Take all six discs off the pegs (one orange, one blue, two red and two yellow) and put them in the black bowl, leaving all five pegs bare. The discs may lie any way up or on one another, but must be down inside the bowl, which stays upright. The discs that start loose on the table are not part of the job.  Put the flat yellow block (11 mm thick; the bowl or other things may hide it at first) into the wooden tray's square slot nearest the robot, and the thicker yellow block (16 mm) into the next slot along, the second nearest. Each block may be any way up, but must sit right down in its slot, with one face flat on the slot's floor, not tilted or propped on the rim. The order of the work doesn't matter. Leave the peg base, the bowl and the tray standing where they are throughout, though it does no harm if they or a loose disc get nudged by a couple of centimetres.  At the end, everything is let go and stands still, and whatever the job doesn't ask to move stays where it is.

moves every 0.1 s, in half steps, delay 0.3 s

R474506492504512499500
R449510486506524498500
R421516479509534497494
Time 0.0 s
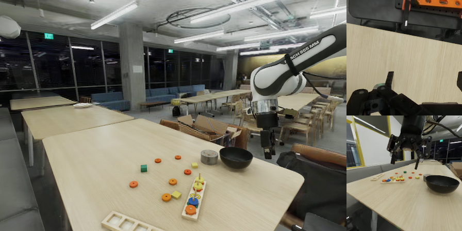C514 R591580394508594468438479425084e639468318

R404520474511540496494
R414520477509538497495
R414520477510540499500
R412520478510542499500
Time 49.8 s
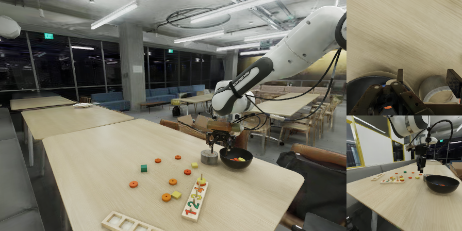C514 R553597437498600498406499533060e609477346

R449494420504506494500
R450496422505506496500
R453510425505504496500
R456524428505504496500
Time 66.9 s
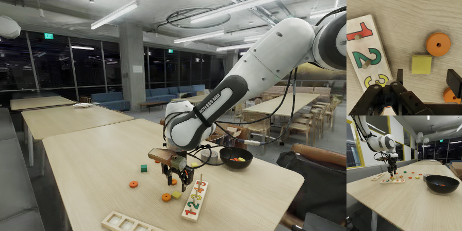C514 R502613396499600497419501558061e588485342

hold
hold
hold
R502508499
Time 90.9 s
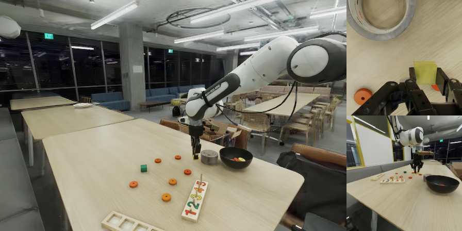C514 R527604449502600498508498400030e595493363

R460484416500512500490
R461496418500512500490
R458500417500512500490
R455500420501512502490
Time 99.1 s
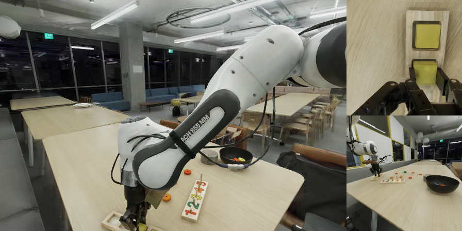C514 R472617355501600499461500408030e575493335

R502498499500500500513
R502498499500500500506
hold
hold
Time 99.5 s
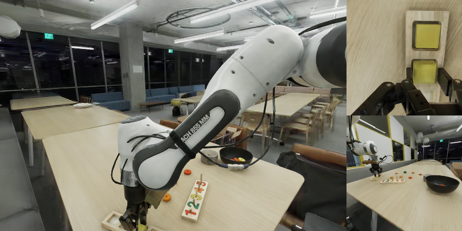C514 R472617355501600499461500408041e575493335

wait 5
R502470499
R502444499
R504404499
R508376499
R511380496
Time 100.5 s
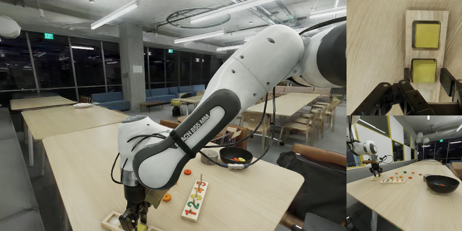C514 R472616355500600500461500408044e576493335

R509396497
R506436494
R502472495496500495500
R500494494494500496500
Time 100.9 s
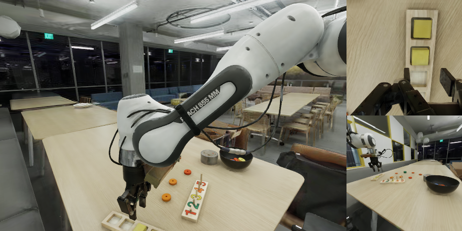C514 R472600356499600501461501408044e581487333

R498504494494500496500
R498504494494500496500
R497504492494500496500
R497504492494500496500
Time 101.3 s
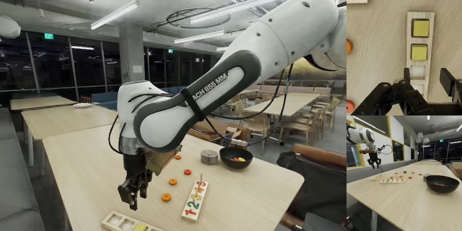C514 R473594356499600502461501408044e584485332

R497504492494500496500
R497504492494500496500
R497504492494500496500
R495504493495500498500
R492502494
R490502497
R493500498
R493500498
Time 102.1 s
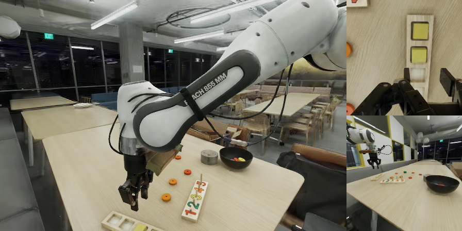C514 R474595355500600501461501408044e584485332

R493500498
R494500500
R496500499
R496500499
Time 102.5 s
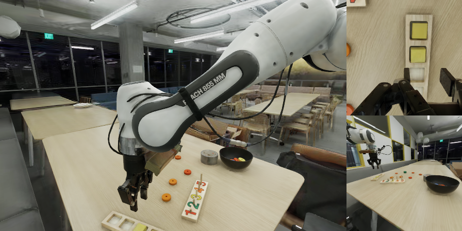C514 R473595355500600500460500408044e583485332

R496500499
R496500499
R496500499
hold
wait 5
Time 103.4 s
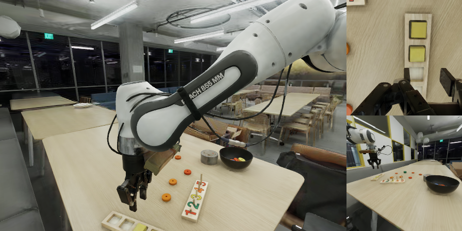C514 R473595355500600500461500408044e583485332

hold
hold
hold
hold
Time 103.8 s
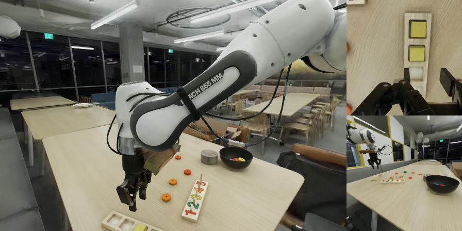C514 R472595355500600500461500408044e583486332

done
